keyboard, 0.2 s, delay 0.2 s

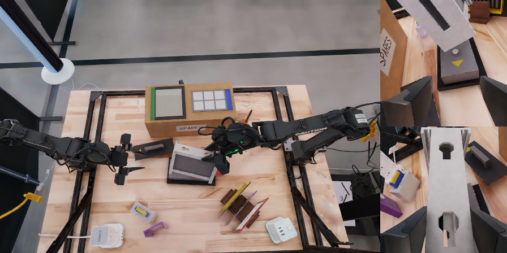R 52 827 262, -82 57 -12, 15 41 90, 38. L -190 884 257, 89 46 3, -10 25 -96, 45. Camera 1034, 0 91 41, 100 1 0

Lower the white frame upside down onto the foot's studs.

R> f1 s4 i5 q2 l2 x38 L> d5 f1 k4 q1 x1
